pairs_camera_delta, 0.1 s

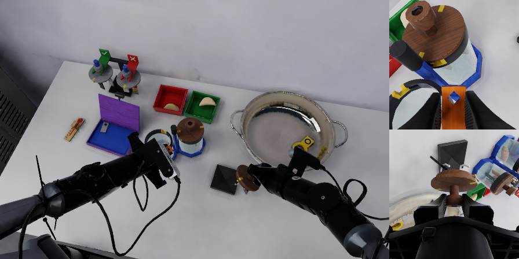R 158 107 718, -38 -14 91, -81 -43 -40, 26. L -76 57 727, 52 -20 83, 51 85 -11, 17. Camera 796, 0 -48 -88

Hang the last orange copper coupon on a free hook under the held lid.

R: position x=+0 y=+0 z=+0 grip=-26 | L: position x=+54 y=+18 z=-12 rotation rx=-6.8 ry=+12.1 rz=+3.0 grip=-6
